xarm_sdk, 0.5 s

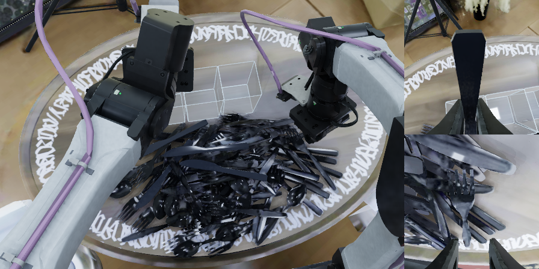R 272 -254 67, -22 -4 -97, 40 -92 -6, 25. L 416 6 223, 72 -14 -68, -21 -98 -2, 10. Camera 68 12 805, 32 -7 -95, -21 -98 0
right.set_servo_cartesian([272.2, -254.3, 67.0, -176.6, 12.7, 24.2])
right.set_gripper_position(240)
left.set_servo_cartesian([416.1, 5.5, 223.4, -178.0, -47.4, -13.6])
left.set_gripper_position(94)

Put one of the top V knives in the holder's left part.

right.set_servo_cartesian([263.1, -253.1, 64.1, -175.3, 15.3, 25.5])
right.set_gripper_position(237)
left.set_servo_cartesian([425.8, 7.6, 234.5, -179.2, -50.4, -10.6])
left.set_gripper_position(0)
